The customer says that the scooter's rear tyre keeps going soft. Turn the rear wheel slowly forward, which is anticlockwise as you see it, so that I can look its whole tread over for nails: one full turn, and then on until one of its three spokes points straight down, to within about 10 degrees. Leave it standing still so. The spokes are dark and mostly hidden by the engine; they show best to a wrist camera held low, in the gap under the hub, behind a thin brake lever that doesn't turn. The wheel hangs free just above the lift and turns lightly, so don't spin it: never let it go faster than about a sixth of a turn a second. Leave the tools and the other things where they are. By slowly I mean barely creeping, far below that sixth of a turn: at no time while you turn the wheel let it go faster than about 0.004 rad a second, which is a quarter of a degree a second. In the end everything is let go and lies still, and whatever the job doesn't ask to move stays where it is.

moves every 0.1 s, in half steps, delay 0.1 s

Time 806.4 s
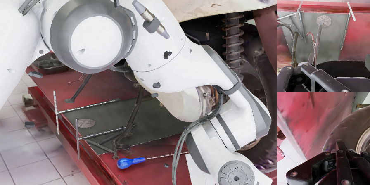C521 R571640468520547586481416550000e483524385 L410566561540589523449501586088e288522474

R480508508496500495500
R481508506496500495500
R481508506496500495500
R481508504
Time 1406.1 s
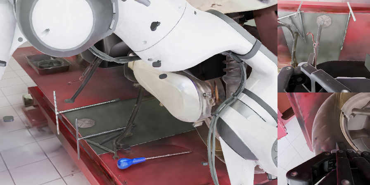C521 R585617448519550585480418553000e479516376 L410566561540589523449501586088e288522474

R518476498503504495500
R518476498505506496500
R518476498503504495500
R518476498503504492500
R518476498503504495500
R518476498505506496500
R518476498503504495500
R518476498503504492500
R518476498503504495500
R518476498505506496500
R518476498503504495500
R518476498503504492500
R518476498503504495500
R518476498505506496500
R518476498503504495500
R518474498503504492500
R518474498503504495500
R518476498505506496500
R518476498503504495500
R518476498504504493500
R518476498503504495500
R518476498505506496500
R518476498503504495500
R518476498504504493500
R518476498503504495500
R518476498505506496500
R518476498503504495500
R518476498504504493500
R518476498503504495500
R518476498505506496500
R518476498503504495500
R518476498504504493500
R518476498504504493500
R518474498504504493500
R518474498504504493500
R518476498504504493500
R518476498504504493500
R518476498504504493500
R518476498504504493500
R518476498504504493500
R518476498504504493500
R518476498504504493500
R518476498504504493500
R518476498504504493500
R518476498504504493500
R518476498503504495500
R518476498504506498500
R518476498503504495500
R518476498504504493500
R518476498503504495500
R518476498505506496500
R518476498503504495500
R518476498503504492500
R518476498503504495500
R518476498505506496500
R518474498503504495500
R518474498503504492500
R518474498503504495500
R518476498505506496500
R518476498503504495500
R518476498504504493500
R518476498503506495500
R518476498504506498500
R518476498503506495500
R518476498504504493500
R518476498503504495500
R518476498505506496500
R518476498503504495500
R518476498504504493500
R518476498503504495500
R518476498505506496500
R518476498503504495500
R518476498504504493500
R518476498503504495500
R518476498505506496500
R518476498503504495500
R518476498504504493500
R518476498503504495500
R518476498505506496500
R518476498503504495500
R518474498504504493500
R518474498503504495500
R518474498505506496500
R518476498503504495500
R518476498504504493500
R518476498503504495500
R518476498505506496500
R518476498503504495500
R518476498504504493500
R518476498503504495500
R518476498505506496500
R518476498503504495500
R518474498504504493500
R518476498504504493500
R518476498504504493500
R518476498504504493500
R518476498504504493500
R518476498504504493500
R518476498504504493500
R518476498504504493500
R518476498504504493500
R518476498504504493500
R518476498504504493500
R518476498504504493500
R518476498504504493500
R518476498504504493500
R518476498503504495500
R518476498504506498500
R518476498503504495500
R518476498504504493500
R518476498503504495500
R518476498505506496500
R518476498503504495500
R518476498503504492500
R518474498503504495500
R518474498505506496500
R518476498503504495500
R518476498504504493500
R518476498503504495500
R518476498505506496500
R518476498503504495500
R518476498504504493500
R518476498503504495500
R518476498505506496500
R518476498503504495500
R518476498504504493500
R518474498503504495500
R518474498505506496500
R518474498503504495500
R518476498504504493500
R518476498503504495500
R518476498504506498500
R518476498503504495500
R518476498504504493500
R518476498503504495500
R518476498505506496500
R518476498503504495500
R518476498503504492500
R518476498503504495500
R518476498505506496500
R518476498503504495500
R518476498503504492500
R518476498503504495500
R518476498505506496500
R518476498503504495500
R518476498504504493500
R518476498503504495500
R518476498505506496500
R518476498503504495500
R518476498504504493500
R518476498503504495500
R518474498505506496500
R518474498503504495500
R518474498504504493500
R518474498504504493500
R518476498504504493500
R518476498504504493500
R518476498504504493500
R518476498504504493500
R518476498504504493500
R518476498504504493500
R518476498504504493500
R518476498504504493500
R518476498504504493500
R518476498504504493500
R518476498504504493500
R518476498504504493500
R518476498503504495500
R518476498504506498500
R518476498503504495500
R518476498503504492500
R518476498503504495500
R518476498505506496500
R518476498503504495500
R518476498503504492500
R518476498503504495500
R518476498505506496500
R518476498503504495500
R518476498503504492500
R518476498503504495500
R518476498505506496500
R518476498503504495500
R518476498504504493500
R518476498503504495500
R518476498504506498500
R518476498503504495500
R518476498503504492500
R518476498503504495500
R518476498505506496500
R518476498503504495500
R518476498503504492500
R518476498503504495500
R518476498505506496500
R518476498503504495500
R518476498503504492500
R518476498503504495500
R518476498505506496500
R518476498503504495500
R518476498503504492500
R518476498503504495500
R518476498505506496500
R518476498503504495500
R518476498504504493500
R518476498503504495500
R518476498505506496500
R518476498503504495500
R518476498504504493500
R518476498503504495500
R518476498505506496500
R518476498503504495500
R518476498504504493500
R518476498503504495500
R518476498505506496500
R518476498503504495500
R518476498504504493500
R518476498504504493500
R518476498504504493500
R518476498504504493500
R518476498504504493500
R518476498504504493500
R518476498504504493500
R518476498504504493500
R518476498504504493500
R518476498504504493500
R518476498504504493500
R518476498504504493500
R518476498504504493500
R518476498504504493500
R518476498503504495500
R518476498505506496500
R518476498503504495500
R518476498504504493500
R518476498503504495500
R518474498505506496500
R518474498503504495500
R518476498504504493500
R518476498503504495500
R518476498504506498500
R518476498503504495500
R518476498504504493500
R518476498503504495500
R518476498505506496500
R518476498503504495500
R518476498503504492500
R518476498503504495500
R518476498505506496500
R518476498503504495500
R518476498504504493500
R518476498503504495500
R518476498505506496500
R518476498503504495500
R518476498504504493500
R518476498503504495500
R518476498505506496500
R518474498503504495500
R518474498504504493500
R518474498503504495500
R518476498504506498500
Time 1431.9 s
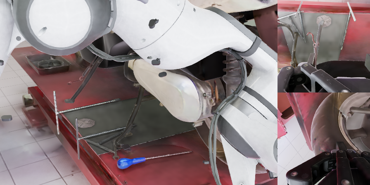C521 R586616448519550585480418553000e478515375 L410566561540589523449501586088e288522474

R517476500503504495500
R517476500504504493500
R517476500503504495500
R518476498505506496500
R518476498503504495500
R517476500503504492500
R517476500503504495500
R517476500505506496500
R517476500503504495500
R517476500504504493500
R518476498503504495500
R518476498505506496500
R518476498503504495500
R518476498504504493500
R518476498503504495500
R518476498505506496500
R518476498503504495500
R518476498504504493500
R518476498504504493500
R518476498504504493500
R518476498504504493500
R518476498504504493500
R518476498504504493500
R518476498504504493500
R518476498504504493500
R518476498504504493500
R518476498504504493500
R518476498504504493500
R518476498504504493500
R518476498504504493500
R518476498504504493500
R518476498503504495500
R518476498505506496500
R518476498503504495500
R517476500504504493500
R518476498503504495500
R518476498505506496500
R518476498503504495500
R518476498504504493500
R518476498503504495500
R518476498505506496500
R518474498503504495500
R518474498504504493500
R518474498503504495500
R517476500504506498500
R517476500503504495500
R517476500504504493500
R517476500503504495500
R517476500505506496500
R517476500503504495500
R517476500503504492500
R517476500503504495500
R517476500505506496500
R517476500503504495500
R517476500503504492500
R517476500503504495500
R517476500505506496500
R517476500503504495500
R517476500503504492500
R517476500503504495500
R517476500505506496500
R517476500503504495500
R517476500503504492500
R518476498503504495500
R518476498505506496500
R518476498503504495500
R518476498504504493500
R518476498503504495500
R517476500505506496500
R517474500503504495500
R518476498504504493500
R517474500503504495500
R517476500505506496500
R517476500503504495500
R517476500504504493500
R518476498503504495500
R517476500505506496500
R517474500503504495500
R517474500504504493500
R517474500504504493500
R517476500504504493500
R517476500504504493500
R517476500504504493500
R517476500504504493500
R517476500504504493500
R517476500504504493500
R517476500504504493500
R517476500504504493500
R517476500504504493500
R517476500504504493500
R517476500504504493500
R517476500504504493500
R517476500503504495500
R517476500504506498500
R517476500503504495500
R517476500504504493500
R517476500503504495500
R518476498505506496500
R517476500503504495500
R517476500503504492500
R518474498503504495500
R517474500505506496500
R517474500503504495500
R517476500504504493500
R517476500503504495500
R517476500505506496500
R517476500503504495500
R517476500504504493500
R517476500503504495500
R517476500505506496500
R517476500503504495500
R517476500504504493500
R517474500503504495500
R517474500505506496500
R517474500503504495500
R517476500504504493500
R517476500503504495500
R517476500504506498500
R517474500503504495500
R517474500504504493500
R517476500503504495500
R517476500505506496500
R517476500503504495500
R517476500503504492500
R517476500503504495500
R517476500505506496500
R517476500503504495500
R517476500504504493500
R517476500503504495500
R517474500505506496500
R517474500503504495500
R517474500504504493500
R517474500503504495500
R517476500505506496500
R517476500503504495500
R517476500504504493500
R517476500503504495500
R517476500504506498500
R517476500503504495500
R517476500504504493500
R517476500503504492500
R517476500503504492500
R517476500503504492500
R517476500503504492500
R517476500503504492500
R517476500503504492500
R517476500503504492500
R517476500503504492500
R517476500503504492500
R517476500503504492500
R517476500503504492500
R517476500503504492500
R517476500503504492500
R517476500503504495500
R517476500505506496500
R517476500503504495500
R517476500503504492500
R517474500503504495500
R517474500505506496500
R517474500503504495500
R517476500504504493500
R517476500503504495500
R517476500505506496500
R517476500503504495500
R517476500504504493500
R517476500503504495500
R517476500505506496500
R517474500503504495500
R517474500504504493500
R517474500503504495500
R517476500505506496500
R517476500503504495500
R517476500504504493500
R517476500503504495500
R517476500505506496500
R517476500503504495500
R517476500504504493500
R517476500503504495500
R517474500505506496500
R517474500503504495500
R517474500504504493500
R517474500503504495500
R517476500504506498500
R517476500503504495500
R517476500504504493500
R517476500503504495500
R517476500505506496500
R517476500503504495500
R517476500504504493500
R517476500503504495500
R517476500505506496500
R517476500503504495500
R517476500504504493500
R517476500503504495500
R517474500505506496500
R517474500503504495500
R517474500504504493500
R517474500503504495500
R517476500505506496500
R517476500503504495500
R517476500504504493500
R517476500504504493500
R517476500504504493500
R517476500504504493500
R517476500504504493500
R517476500504504493500
R517476500504504493500
R517476500504504493500
R517476500504504493500
R517476500504504493500
R517476500504504493500
R517476500504504493500
R517476500504504493500
R517476500504504493500
R517476500503504495500
R517476500505506496500
R517476500503504495500
R517476500504504493500
R517476500503504495500
R517474500505506496500
R517476500503504495500
R517476500504504493500
R517474500503504495500
R517474500505506496500
R517474500503504495500
R517474500504504493500
R517476500503504495500
R517476500504506498500
R517476500503504495500
R517476500504504493500
R517476500503504495500
R517476500505506496500
R517476500503504495500
R517476500504504493500
R517476500503504495500
R517474500505506496500
R517474500503504495500
R517474500504504493500
R517474500503504495500
R517476500505506496500
R517476500503504495500
R517476500504504493500
R517476500503504495500
R517476500504506498500
R517476500503504495500
R517476500504504493500
R517476500503504495500
R517476500505506496500
R517476500503504495500
R517476500503504492500
R517476500503504495500
R517476500505506496500
R517476500503504495500
R517476500504504493500
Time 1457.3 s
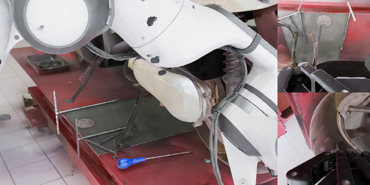C521 R586615447519550585480418553000e478515375 L410566561540589523449501586088e288522474

R517474500503504495500
R517474500505506496500
R517474500503504495500
R517476500504504493500
R517476500503504495500
R517476500505506496500
R517476500503504495500
R517476500504504493500
R517476500504504493500
R517476500504504493500
R517476500504504493500
R517476500504504493500
R517476500504504493500
R517476500504504493500
R517476500504504493500
R517476500504504493500
R517476500504504493500
R517476500504504493500
R517476500504504493500
R517476500504504493500
R517476500504504493500
R517476500503504495500
R517474500505506496500
R517474500503504495500
R517474500504504493500
R517474500503504495500
R517476500505506496500
R517476500503504495500
R517476500504504493500
R517476500503504495500
R517476500504506498500
R517476500503504495500
R517476500504504493500
R517476500503504495500
R517476500505506496500
R517476500503504495500
R517476500504504493500
R517476500503504495500
R517476500505506496500
R517476500503504495500
R517476500504504493500
R517474500503504495500
R517474500505506496500
R517474500503504495500
R517476500504504493500
R517476500503504495500
R517476500505506496500
R517476500503504495500
R517476500504504493500
R517476500503504495500
R517476500505506496500
R517476500503504495500
R517474500504504493500
R517474500503504495500
R517476500505506496500
R517476500503504495500
R517476500504504493500
R517476500503504495500
R517476500504506498500
R517476500503504495500
R517476500504504493500
R517476500503504495500
R517476500505506496500
R517474500503504495500
R517474500504504493500
R517474500503504495500
R517476500505506496500
R517476500503504495500
R517476500504504493500
R517476500504504493500
R517476500504504493500
R517476500504504493500
R517476500504504493500
R517476500504504493500
R517476500504504493500
R517476500504504493500
R517476500504504493500
R517476500504504493500
R517476500504504493500
R517476500504504493500
R517476500504504493500
R517476500504504493500
R517476500503504495500
R517476500505506496500
R517476500503504495500
R517476500504504493500
R517476500503504495500
R517476500505506496500
R517476500503504495500
R517476500504504493500
R517476500503504495500
R517476500505506496500
R517476500503504495500
R517476500504504493500
R517474500503504495500
R517474500505506496500
R517474500503504495500
R517476500504504493500
R517476500503504495500
R517476500504506498500
R517476500503504495500
R517476500504504493500
R517476500503504495500
R517476500505506496500
R517476500503504495500
R517476500504504493500
R517476500503504495500
R517476500505506496500
R517476500503504495500
R517474500504504493500
R517474500503504495500
R517476500505506496500
R517476500503504495500
R517476500504504493500
R517476500503504495500
R517476500505506496500
R517476500503504495500
R517476500504504493500
R517476500503504495500
R517476500505506496500
R517476500503504495500
R517476500504504493500
R517474500503504495500
R517474500505506496500
R517474500503504495500
R517476500504504493500
R517476500503504495500
R517476500504506498500
R517476500503504495500
R517476500504504493500
R517476500504504493500
R517476500504504493500
R517476500504504493500
R517476500504504493500
R517476500504504493500
R517476500504504493500
R517476500504504493500
R517476500504504493500
R517476500504504493500
R517476500504504493500
R517476500504504493500
R517476500504504493500
R517476500504504493500
R517476500503504495500
R517476500505506496500
R517476500503504495500
R517476500504504493500
R517476500503504495500
R517476500505506496500
R517476500503504495500
R517476500504504493500
R517476500503504495500
R517476500505506496500
R517474500503504495500
R517474500504504493500
R517474500503504495500
R517476500505506496500
R517476500503504495500
R517476500504504493500
R517476500503504495500
R517476500504506498500
R517476500503504495500
R517476500504504493500
R517476500503504495500
R517476500505506496500
R517476500503504495500
R517476500504504493500
R517476500503504495500
R517476500505506496500
R517476500503504495500
R517476500504504493500
R517476500503504495500
R517476500505506496500
R517476500503504495500
R517476500504504493500
R517476500503504495500
R517476500505506496500
R517476500503504495500
R517474500504504493500
R517474500503504495500
R517474500505506496500
R517476500503504495500
R517476500504504493500
R517476500503504495500
R517476500505506496500
R517476500503504495500
R517476500504504493500
R517476500503504495500
R517476500505506496500
R517476500503504495500
R517476500504504493500
R517476500504504493500
R517476500504504493500
R517476500504504493500
R517476500504504493500
R517476500504504493500
R517476500504504493500
R517476500504504493500
R517476500504504493500
R517476500504504493500
R517476500504504493500
R517476500504504493500
R517476500504504493500
R517476500504504493500
R517476500503504495500
R517476500504506498500
R517476500503504495500
R517476500504504493500
R517476500503504495500
R517476500505506496500
R517476500503504495500
R517476500504504493500
R517476500503504495500
R517476500505506496500
R517474500503504495500
R517474500504504493500
R517474500503504495500
R517476500505506496500
R517476500503504495500
R517476500504504493500
R517476500503504495500
R517476500505506496500
R517476500503504495500
R517476500504504493500
R517476500503504495500
R517476500504506498500
R517476500503504495500
R517476500504504493500
R517476500503504495500
R517476500505506496500
R517476500503504495500
R517476500503504492500
R517476500503504495500
R517476500505506496500
R517476500503504495500
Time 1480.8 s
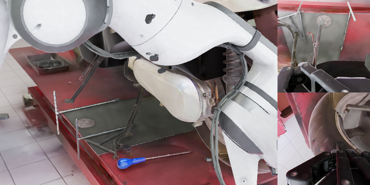C521 R586613447519550585480418553000e477514374 L410566561540589523449501586088e288522474

R517476500504504493500
R517476500503504495500
R517476500505506496500
R517476500503504495500
R517476500504504493500
R517476500503504495500
R517476500505506496500
R517476500503504495500
R517476500504504493500
R517476500503504495500
R517476500505506496500
R517476500503504495500
R517476500504504493500
R517476500503504495500
R517476500505506496500
R517476500503504495500
R517474500504504493500
R517474500504504493500
R517476500504504493500
R517476500504504493500
R516476501504504493500
R516476501504504493500
R517476500504504493500
R516476501504504493500
R516476501504504493500
R517476500504504493500
R516476501504504493500
R516476501504504493500
R516476501504504493500
R517476500504504493500
R516476501503504495500
R516476501504506498500
R516476501503504495500
R516476501504504493500
R517476500503504495500
R516476501505506496500
R517476500503504495500
R517476500503504492500
R517476500503504495500
R517476500505506496500
R516476501503504495500
R517476500503504492500
R517476500503504495500
R516476501505506496500
R516476501503504495500
R516476501504504493500
R516476501503504495500
R516476501505506496500
R516476501503504495500
R516476501504504493500
R517476500503504495500
R517476500505506496500
R517476500503504495500
R517476500504504493500
R517476500503504495500
R517476500505506496500
R517474500503504495500
R516474501504504493500
R516474501503504495500
R516476501505506496500
R516476501503504495500
R516476501504504493500
R516476501503504495500
R516476501504506498500
R516476501503504495500
R516476501504504493500
R516476501503504495500
R516476501505506496500
R516476501503504495500
R516476501504504493500
R516476501503504495500
R516476501505506496500
R516474501503504495500
R516474501504504493500
R516474501503504495500
R516476501505506496500
R516476501503504495500
R516476501504504493500
R516476501504504493500
R516476501504504493500
R516476501504504493500
R516476501504504493500
R516476501504504493500
R516476501504504493500
R516476501504504493500
R516476501504504493500
R516476501504504493500
R516476501504504493500
R516476501504504493500
R516476501504504493500
R516476501504504493500
R516476501503504495500
R516476501505506496500
R516476501503504495500
R516476501504504493500
R516476501503504495500
R516474501505506496500
R516474501503504495500
R517474500504504493500
R517474500503504495500
R516476501505506496500
R516476501503504495500
R516476501504504493500
R516476501503504495500
R516476501504506498500
R516476501503504495500
R516476501504504493500
R516476501503504495500
R516476501505506496500
R516476501503504495500
R516476501504504493500
R516476501503504495500
R516476501505506496500
R516476501503504495500
R516476501504504493500
R516476501503504495500
R516476501505506496500
R516476501503504495500
R516474501504504493500
R516474501503504495500
R516474501505506496500
R516474501503504495500
R516476501504504493500
R516476501503504495500
R516476501505506496500
R516476501503504495500
R516476501504504493500
R516476501503504495500
R516476501505506496500
R516474501503504495500
R516474501504504493500
R516474501503504495500
R516476501505506496500
R516476501503504495500
R516476501504504493500
R516476501503504495500
R516476501504506498500
R516476501503504495500
R516476501504504493500
R516476501504504493500
R516476501504504493500
R516476501504504493500
R516476501504504493500
R516476501504504493500
R516476501504504493500
R516476501504504493500
R516476501504504493500
R516476501504504493500
R516476501504504493500
R516476501504504493500
R516476501504504493500
R516476501504504493500
R516476501503504495500
R516476501505506496500
R516476501503504495500
R516476501504504493500
R516476501503504495500
R516474501505506496500
R516474501503504495500
R516474501504504493500
R516474501503504495500
R516476501505506496500
R516476501503504495500
R516476501504504493500
R516476501503504495500
R516476501505506496500
R516476501503504495500
R516476501504504493500
R516476501503504495500
R516476501505506496500
R516476501503504495500
R516476501504504493500
R516474501503504495500
R516474501505506496500
R516474501503504495500
R516476501504504493500
R516476501503504495500
R516476501504506498500
R516476501503504495500
R516476501504504493500
R516476501503504495500
R516476501505506496500
R516476501503504495500
R516476501504504493500
R516474501503504495500
R516474501505506496500
R516474501503504495500
R516476501504504493500
R516476501503504495500
R516476501505506496500
R516476501503504495500
R516476501504504493500
R516476501503504495500
R516476501505506496500
R516476501503504495500
R516474501504504493500
R516474501503504495500
R516476501505506496500
R516476501503504495500
R516476501504504493500
R516476501504504493500
R516476501504504493500
R516476501504504493500
R516476501504504493500
R516476501504504493500
R516476501504504493500
R516476501504504493500
R516476501504504493500
R516476501504504493500
R516476501504504493500
R516476501504504493500
R516476501504504493500
R516476501504504493500
R516476501503504495500
R516476501505506496500
R516476501503504495500
R516476501504504493500
R516474501503504495500
R516474501505506496500
R516474501503504495500
R516476501504504493500
R516476501503504495500
R516476501504506498500
R516476501503504495500
R516476501504504493500
R516476501503504495500
R516476501505506496500
R516476501503504495500
R516476501504504493500
R516476501503504495500
R516474501505506496500
R516474501503504495500
R516474501504504493500
R516474501503504495500
R516476501505506496500
R516476501503504495500
R516476501504504493500
R516476501503504495500
R516476501505506496500
R516476501503504495500
R516476501504504493500
R516476501503504495500
R516476501505506496500
R516476501503504495500
R516476501504504493500
R516476501503504495500
R516474501505506496500
R516476501503504495500
R516476501504504493500
R516474501503504495500
R516474501505506496500
R516474501503504495500
R516476501504504493500
R516476501503504495500
R516476501504506498500
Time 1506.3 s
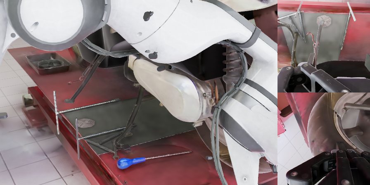C521 R586611446519550585480418553000e477514374 L410566561540589523449501586088e288522474

R516476501503504495500
R516476501504504493500
R516476501503504495500
R516476501505506496500
R516476501503504495500
R516476501504504493500
R516476501504504493500
R516476501504504493500
R516476501504504493500
R516476501504504493500
R516476501504504493500
R516476501504504493500
R516476501504504493500
R516476501504504493500
R516476501504504493500
R516476501504504493500
R516476501504504493500
R516476501504504493500
R516476501504504493500
R516476501503504495500
R516476501505506496500
R516476501503504495500
R516476501504504493500
R516474501503504495500
R516474501505506496500
R516474501503504495500
R516476501504504493500
R516476501503504495500
R516476501505506496500
R516476501503504495500
R516476501504504493500
R516476501503504495500
R516476501505506496500
R516476501503504495500
R516476501504504493500
R516476501503504495500
R516474501505506496500
R516474501503504495500
R516476501504504493500
R516474501503504495500
R516476501504506498500
R516476501503504495500
R516476501504504493500
R516476501503504495500
R516476501505506496500
R516476501503504495500
R516476501504504493500
R516476501503504495500
R516476501505506496500
R516476501503504495500
R516476501504504493500
R516476501503504495500
R516474501505506496500
R516474501503504495500
R516474501504504493500
R516474501503504495500
R516476501505506496500
R516476501503504495500
R516476501504504493500
R516476501503504495500
R516476501505506496500
R516476501503504495500
R516476501504504493500
R516476501503504495500
R516476501505506496500
R516476501503504495500
R516476501504504493500
R516476501504504493500
R516476501504504493500
R516476501504504493500
R516476501504504493500
R516476501504504493500
R516476501504504493500
R516476501504504493500
R516476501504504493500
R516476501504504493500
R516476501504504493500
R516476501504504493500
R516476501504504493500
R516476501504504493500
R516476501503504495500
R516476501504506498500
R516476501503504495500
R516476501504504493500
R516476501503504495500
R516476501505506496500
R516476501503504495500
R516476501504504493500
R516476501503504495500
R516476501505506496500
R516476501503504495500
R516474501504504493500
R516474501503504495500
R516476501505506496500
R516476501503504495500
R516476501504504493500
R516476501503504495500
R516476501505506496500
R516476501503504495500
R516476501504504493500
R516476501503504495500
R516476501505506496500
R516474501503504495500
R516474501504504493500
R516474501503504495500
R516476501505506496500
R516476501503504495500
R516476501504504493500
R516476501503504495500
R516476501504506498500
R516476501503504495500
R516476501504504493500
R516476501503504495500
R516476501505506496500
R516476501503504495500
R516476501504504493500
R516476501503504495500
R516476501505506496500
R516476501503504495500
R516476501504504493500
R516476501503504495500
R516476501505506496500
R516476501503504495500
R516476501504504493500
R516476501503504495500
R516476501505506496500
R516476501503504495500
R516476501504504493500
R516476501504504493500
R516476501504504493500
R516476501504504493500
R516476501504504493500
R516476501504504493500
R516476501504504493500
R516476501504504493500
R516476501504504493500
R516476501504504493500
R516476501504504493500
R516476501504504493500
R516476501504504493500
R516476501504504493500
R516476501503504495500
R516476501505506496500
R516476501503504495500
R516476501504504493500
R516474501503504495500
R516474501505506496500
R516474501503504495500
R516476501504504493500
R516476501503504495500
R516476501504506498500
R516476501503504495500
R516476501504504493500
R516476501503504495500
R516476501505506496500
R516476501503504495500
R516476501504504493500
R516476501503504495500
R516476501505506496500
R516476501503504495500
R516476501504504493500
R516476501503504495500
R516476501505506496500
R516476501503504495500
R516476501504504493500
R516476501503504495500
R516476501505506496500
R516476501503504495500
R516474501504504493500
R516474501503504495500
R516474501505506496500
R516476501503504495500
R516476501504504493500
R516476501503504495500
R516476501505506496500
R516476501503504495500
R516476501504504493500
R516476501503504495500
R516476501505506496500
R516476501503504495500
R516476501504504493500
R516476501503504495500
R516476501505506496500
R516476501503504495500
R516476501504504493500
R516476501503504495500
R516474501505506496500
R516476501503504495500
R516476501504504493500
R516476501504504493500
R516476501504504493500
R516476501504504493500
R516476501504504493500
R516476501504504493500
R516476501504504493500
R516476501504504493500
R516476501504504493500
R516476501504504493500
R516476501504504493500
R516476501504504493500
R516476501504504493500
R516476501504504493500
R516476501503504495500
R516474501505506496500
R516474501503504495500
R516476501504504493500
R516476501505504496500
R516476501504506498500
R516476501505504496500
R516476501504504493500
R516476501503504495500
R516476501505504496500
R516476501503504495500
R516476501504504493500
R516476501503504495500
R516476501505504496500
R516476501503504495500
R516476501504504493500
R516476501503504495500
R516476501505504496500
R516476501503504495500
R516476501504504493500
R516476501503504495500
R516476501505504496500
R516474501503504495500
R516474501504504493500
R516476501503504495500
R516476501505506496500
R516476501503504495500
R516476501504504493500
R516476501503504495500
R516476501504506498500
R516476501503504495500
R516476501504504493500
R516476501503504495500
R516476501505504496500
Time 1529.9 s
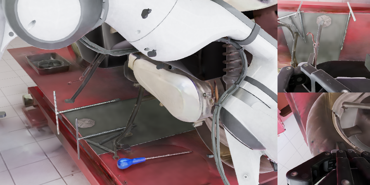C521 R587610446519550584480418553000e476513374 L410566561540589523449501586088e288522474

R516476501503504495500
R516476501504504493500
R516476501503504495500
R516476501505504496500
R516476501503504495500
R516476501504504493500
R516476501503504495500
R516476501505504496500
R516476501503504495500
R516476501504504493500
R516476501503504495500
R516476501505504496500
R516476501503504495500
R516476501504504493500
R516476501504504493500
R516476501504504493500
R516476501504504493500
R516476501504504493500
R516476501504504493500
R515476503504504493500
R516476501504504493500
R516476501504504493500
R516476501504504493500
R516476501504504493500
R516476501504504493500
R516476501504504493500
R516476501504504493500
R516476501503504495500
R516476501505506496500
R515476503503504495500
R516476501504504493500
R516476501503504495500
R516476501505506496500
R515476503503504495500
R516476501504504493500
R516476501503504495500
R516476501505506496500
R516476501503504495500
R516476501504504493500
R516476501503504495500
R516476501505506496500
R516476501503504495500
R516476501504504493500
R516476501503504495500
R516476501505506496500
R516476501503504495500
R516476501504504493500
R516476501503504495500
R516476501505506496500
R516474501503504495500
R516474501504504493500
R516474501503504495500
R515476503504506498500
R515476503505504496500
R515476503504504493500
R515476503503504495500
R515476503505504496500
R515476503503504495500
R515476503504504493500
R515476503503504495500
R515476503505504496500
R515476503503504495500
R515476503504504493500
R515476503503504495500
R515476503505504496500
R515476503503504495500
R515476503504504493500
R515476503503504495500
R515476503505504496500
R515476503503504495500
R515476503504504493500
R515476503503504495500
R515476503505504496500
R515476503503504495500
R515476503504504493500
R515476503504504493500
R515476503504504493500
R515476503504504493500
R515476503504504493500
R515476503504504493500
R515476503504504493500
R515476503504504493500
R515476503504504493500
R515476503504504493500
R515476503504504493500
R515476503504504493500
R515476503504504493500
R515476503504504493500
R515476503503504495500
R515476503505504496500
R515476503503504495500
R515476503504504493500
R515476503503504495500
R515476503505504496500
R515474503503504495500
R515474503504504493500
R515474503503504495500
R515476503505506496500
R515476503505504496500
R515476503504504493500
R515476503505504496500
R515476503504506498500
R515476503505504496500
R515476503504504493500
R515476503503504495500
R515476503505504496500
R515476503503504495500
R515476503504504493500
R515476503503504495500
R515476503505504496500
R515476503503504495500
R515476503504504493500
R515476503503504495500
R515476503505504496500
R515476503503504495500
R515474503504504493500
R515474503503504495500
R515474503505504496500
R515476503503504495500
R515476503504504493500
R515476503503504495500
R515476503505504496500
R515476503503504495500
R515476503504504493500
R515476503503504495500
R515476503505504496500
R515476503503504495500
R515476503504504493500
R515476503503504495500
R515476503505504496500
R515476503503504495500
R515476503504504493500
R515476503503504495500
R515476503505504496500
R515476503503504495500
R515476503504504493500
R515476503504504493500
R515476503504504493500
R515476503504504493500
R515476503504504493500
R515476503504504493500
R515476503504504493500
R515476503504504493500
R515476503504504493500
R515476503504504493500
R515476503504504493500
R515476503504504493500
R515476503504504493500
R515476503504504493500
R515476503503504495500
R515476503505504496500
R515476503503504495500
R515476503504504493500
R515474503503504495500
R515474503505504496500
R515474503503504495500
R515476503504504493500
R515476503505504496500
R515476503504506498500
R515476503505504496500
R515476503504504493500
R515476503503504495500
R515476503505504496500
R515476503503504495500
R515476503504504493500
R515476503503504495500
R515476503505504496500
R515476503503504495500
R515476503504504493500
R515476503503504495500
R515476503505504496500
R515476503503504495500
R515476503504504493500
R515476503503504495500
R515476503505504496500
R515476503503504495500
R515476503504504493500
R515476503503504495500
R515476503505504496500
R515476503503504495500
R515476503504504493500
R515476503503504495500
R515474503505504496500
R515474503503504495500
R515474503504504493500
R515476503503504495500
R515476503504504498500
R515476503503504495500
R515476503504504493500
R515476503503504495500
R515476503505504496500
R515476503503504495500
R515476503504504493500
R515476503503504495500
R515476503505504496500
R515476503503504495500
R515476503504504493500
R515476503504504493500
R515476503504504493500
R515476503504504493500
R515476503504504493500
R515476503504504493500
R515476503504504493500
R515476503504504493500
R515476503504504493500
R515476503504504493500
R515476503504504493500
R515476503504504493500
R515476503504504493500
R515476503504504493500
R515476503503504495500
R515476503505504496500
R515476503503504495500
R515476503504504493500
R515476503503504495500
R515476503505504496500
R515476503503504495500
R515476503504504493500
R515476503503504495500
R515476503504504498500
R515476503505504496500
R515476503504504493500
R515476503503504495500
R515476503505504496500
R515476503503504495500
R515476503504502493500
R515476503503504495500
R515476503505504496500
R515476503503504495500
R515476503504504493500
R515476503503504495500
R515476503505504496500
R515476503503504495500
R515476503504504493500
R515476503503504495500
R515476503505504496500
R515476503503504495500
R515476503504504493500
R515476503503504495500
R515476503505504496500
R515476503503504495500
R515476503504504493500
R515476503503504495500
R515476503505504496500
R515476503503504495500
R515476503504504493500
R515476503503504495500
R515476503505504496500
R515476503503504495500
R515476503504504493500
R515476503503504495500
R515476503505504496500
R515476503505504496500
R515476503504504493500
R515474503505504496500
R515474503505504496500
R515474503505504496500
R515476503504504493500
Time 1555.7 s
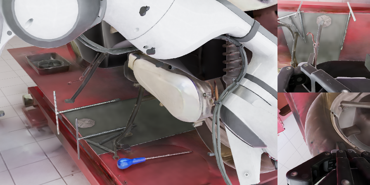C521 R587608445519550584480418553000e476513374 L410566561540589523449501586088e288522474

R515476503504504493500
R515476503503504495500
R515476503503504495500
R515476503503504495500
R515476503503504495500
R515476503503504495500
R515476503503504495500
R515478503503504495500
R515478503503504495500
R515478503503504495500
R515478503503504495500
R515478503503504495500
R515478503503504495500
R515478503505504496500
R515478503504506498500
R515478503505504496500
R515478503503504495500
R515478503503504495500
R515478503504504498500
R515476503503504495500
R515476503504504493500
R515476503503504495500
R515478503504504498500
R515476503503504495500
R515476503504502493500
R515478503503504495500
R515478503505504496500
R515478503503504495500
R515478503504502493500
R515476503503504495500
R515476503505504496500
R515476503503504495500
R515476503504502493500
R515476503503504495500
R515476503505504496500
R515476503503504495500
R515476503504502493500
R515478503503504495500
R515478503504504498500
R515478503503504495500
R515478503504502493500
R515476503503504495500
R515476503505504496500
R515476503503504495500
R515476503504502493500
R515476503503504495500
R515476503505504496500
R515476503503504495500
R515476503504502493500
R515476503503504495500
R515478503504504498500
R515478503503504495500
R515478503504502493500
R515478503503504495500
R515478503505504496500
R515478503503504495500
R515478503504502493500
R515476503503504495500
R515476503505504496500
R515476503503504495500
R515476503504502493500
R515476503504502493500
R515478503504502493500
R515478503504502493500
R515478503504502493500
R515478503504502493500
R515478503504502493500
R515478503504502493500
R515478503504502493500
R515478503504502493500
R515478503504502493500
R515478503504502493500
R515478503504502493500
R515478503504502493500
R515478503503504495500
R515478503504504498500
R515478503503504495500
R515478503504502493500
R515478503503504495500
R515478503505504496500
R515478503503504495500
R515476503504502493500
R515478503503504495500
R515478503505504496500
R515478503503504495500
R515476503504502493500
R515476503503504495500
R515476503505504496500
R515476503503504495500
R515476503504502493500
R515476503503504495500
R515476503504504498500
R515478503503504495500
R515478503504502493500
R515478503503504495500
R515478503505504496500
R515478503503504495500
R515478503504502493500
R515478503503504495500
R515478503505504496500
R515478503503504495500
R515476503504502493500
R515476503503504495500
R515476503505504496500
R515476503503504495500
R515478503504502493500
R515478503503504495500
R515476503505504496500
R515476503503504495500
R515476503504502493500
R515476503503504495500
R515476503505504496500
R515478503503504495500
R515478503504502493500
R515476503503504495500
R515476503504504498500
R515476503503504495500
R515478503504502493500
R515478503503504495500
R515478503505504496500
R515478503503504495500
R515478503504502493500
R515478503504502493500
R515478503504502493500
R515478503504502493500
R515478503504502493500
R515478503504502493500
R515478503504502493500
R515478503504502493500
R515478503504502493500
R515478503504502493500
R515478503504502493500
R515478503504502493500
R515478503504502493500
R515478503504502493500
R515478503503504495500
R515478503505504496500
R515478503503504495500
R515478503504502493500
R515478503503504495500
R515478503505504496500
R515478503503504495500
R515476503504502493500
R515478503503504495500
R515478503505504496500
R515476503503504495500
R515476503504502493500
R515476503503504495500
R515476503505504496500
R515478503503504495500
R515478503504502493500
R515478503503504495500
R515478503504504498500
R515476503503504495500
R515476503504502493500
R515478503503504495500
R515478503505504496500
R515478503503504495500
R515478503504502493500
R515478503503504495500
R515478503505504496500
R515476503503504495500
R515476503504502493500
R515476503503504495500
R515476503504504498500
R515478503503504495500
R514478505504502493500
R514478505503504495500
R514478505505504496500
R514478505503504495500
R515478503504502493500
R515478503503504495500
R515478503505504496500
R515478503503504495500
R515478503504502493500
R515476503503504495500
R515476503505504496500
R515476503503504495500
R515476503504502493500
R515476503503504495500
R515476503505504496500
R514478505503504495500
R514478505504502493500
R514478505504502493500
R514478505504502493500
R515478503504502493500
R514478505504502493500
R514478505504502493500
R515478503504502493500
R514478505504502493500
R514478505504502493500
R515478503504502493500
R514478505504502493500
R514478505504502493500
R514478505504502493500
R514478505504502493500
R514478505503504495500
R514478505505504496500
R514478505503504495500
R514478505504502493500
R514478505503504495500
R514476505505504496500
R514476505503504495500
R515476503504502493500
R514476505503504495500
R514476505504504498500
R514476505503504495500
R514478505504502493500
R514478505503504495500
R514478505505504496500
R514478505503504495500
R514478505504502493500
R514478505503504495500
R514478505505504496500
R514478505503504495500
R514476505504502493500
R514476505503504495500
R514476505505504496500
R514476505503504495500
R514476505504502493500
R514476505503504495500
R514476505505504496500
R514476505503504495500
R514476505504502493500
R514476505503504495500
R514476505505504496500
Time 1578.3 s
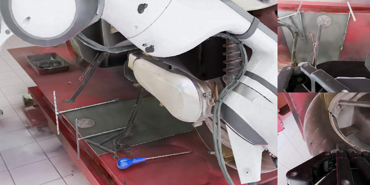C521 R587607445519550584480418553000e475512373 L410566561540589523449501586088e288522474

R514476505503504495500
R514476505504502493500
R514476505503504495500
R514476505505504496500
R514476505503504495500
R514476505504502493500
R515476503503504495500
R515476503504504498500
R515476503503504495500
R514476505504502493500
R514476505503504495500
R514478505505504496500
R514478505503504495500
R514478505504502493500
R514478505503504495500
R514476505505504496500
R514476505503504495500
R514476505504502493500
R514476505504502493500
R514478505504502493500
R514478505504502493500
R514478505504502493500
R514478505504502493500
R514478505504502493500
R514478505504502493500
R514478505504502493500
R514478505504502493500
R514478505504502493500
R514478505504502493500
R514478505504502493500
R514478505504502493500
R514478505503504495500
R514476505505504496500
R514476505503504495500
R514476505504502493500
R514476505503504495500
R514476505505504496500
R514476505503504495500
R514476505504502493500
R514476505503504495500
R514476505504504498500
R514476505503504495500
R514476505504502493500
R514478505503504495500
R514478505505504496500
R514478505503504495500
R514478505504502493500
R514478505503504495500
R514478505505504496500
R514478505503504495500
R514478505504502493500
R514476505503504495500
R514476505505504496500
R514476505503504495500
R514476505504502493500
R514476505503504495500
R514476505505504496500
R514476505503504495500
R514476505504502493500
R514476505503504495500
R514476505505504496500
R514476505503504495500
R514476505504502493500
R514476505503504495500
R514476505505504496500
R514476505503504495500
R514476505504502493500
R514476505503504495500
R514476505504504498500
R514476505503504495500
R514476505504502493500
R514476505503504495500
R514478505505504496500
R514478505503504495500
R514478505504502493500
R514478505503504495500
R514476505505504496500
R514476505503504495500
R514476505504502493500
R514476505504502493500
R514476505504502493500
R514476505504502493500
R514478505504502493500
R514478505504502493500
R514478505504502493500
R514478505504502493500
R514478505504502493500
R514478505504502493500
R514478505504502493500
R514478505504502493500
R514478505504502493500
R514478505504502493500
R496488485503504495500
R476500464503504495500
R469504457503504495500
R464506456503504495500
R460508463
R452534485
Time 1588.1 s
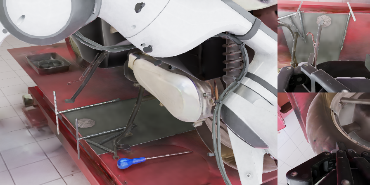C521 R588607441522549584480418553000e475512372 L410566561540589523449501586088e288522474

R448560501
R451562505
R452576518
R456584526
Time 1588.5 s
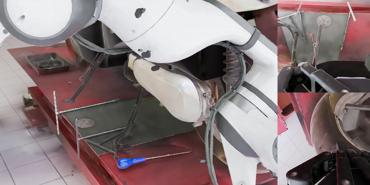C521 R584613442521548585480417552000e476513373 L410566561540589523449501586088e288522474

R462574525
R459576532
R457578538
R461564532
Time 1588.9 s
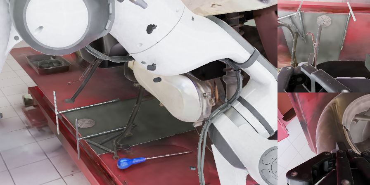C521 R581622447521548585480417552000e478515374 L410566561540589523449501586088e288522474

R457566538
R458566544
R464554536
R462554542
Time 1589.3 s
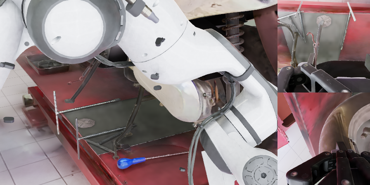C521 R577631455521548585480416551000e481519378 L410566561540589523449501586088e288522474

R465548544
R467544545
R474536531
R478530526
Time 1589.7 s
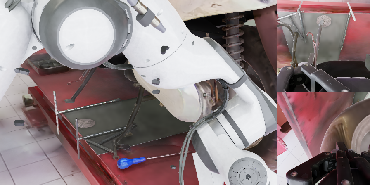C521 R574635461520548586480416551000e482521380 L410566561540589523449501586088e288522474

R481526521
R479524520
R479524517
R480522515
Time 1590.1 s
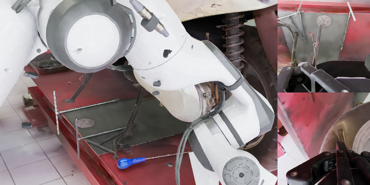C521 R572637466521547586480416551000e483523382 L410566561540589523449501586088e288522474

R479522513
R480520511
R480520511
R482520509
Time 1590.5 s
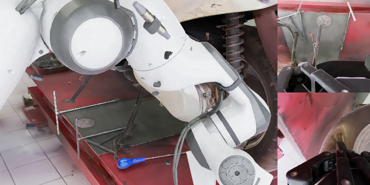C521 R571638469521547586480416551000e484524384 L410566561540589523449501586088e288522474

R483518503
R484516499
R485516494
R486514493
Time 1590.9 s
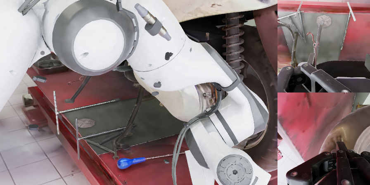C521 R571639471521547586480416551000e484524384 L410566561540589523449501586088e288522474

R483512493
R486508493
R488502492
R493498493
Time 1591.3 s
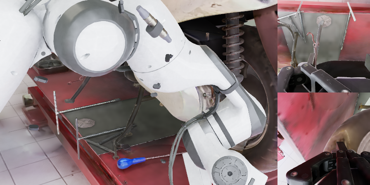C521 R570641470522548585479417552000e484524385 L410566561540589523449501586088e288522474

R496494495
R498492496
R498492496
R498492496
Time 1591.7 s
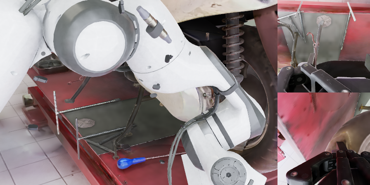C521 R570642470522548585479418553000e484524384 L410566561540589523449501586088e288522474

R498494499
R498496499
hold
hold
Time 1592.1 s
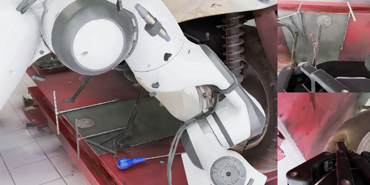C521 R569641470522548585479418553000e483524384 L410566561540589523449501586088e288522474

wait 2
R502500501501500503500
R502500501502498501500
R503500499501498498500
R504500501502498501500
R503500502501500503500
R503498502502498501500
R503498502500498500500
R503500502
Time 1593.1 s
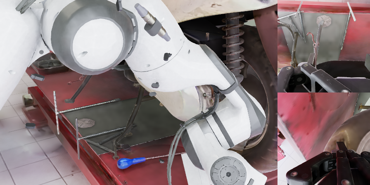C521 R569641469522548585479417552000e483523384 L410566561540589523449501586088e288522474

R504500501501500503500
R506500502500500500500
R506500499
R506502499
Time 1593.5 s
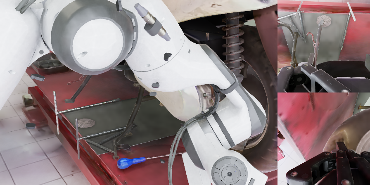C521 R570640469522548585479417552000e483523384 L410566561540589523449501586088e288522474

R506504499501500503500
R504504498
R506504499500500500500
R504504501
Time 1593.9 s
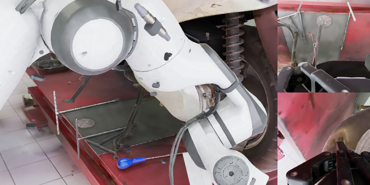C521 R570640469521548585479417552000e484523384 L410566561540589523449501586088e288522474

R504504501499500502500
R503504502
R504504501499500497500
R503504502500500500500
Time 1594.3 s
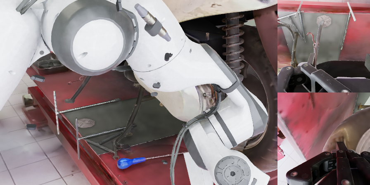C521 R571640469521548585479417552000e484524384 L410566561540589523449501586088e288522474

R503504499
R503502499
R503502499499500497500
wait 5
R502500501500500500500
hold
R502500501499500497500
R502500501500500500500
hold
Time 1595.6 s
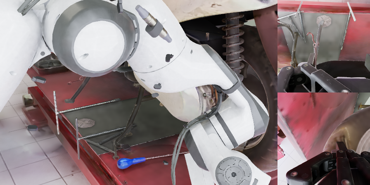C521 R571640469521548585479417552000e484524384 L410566561540589523449501586088e288522474

hold
hold
hold
hold
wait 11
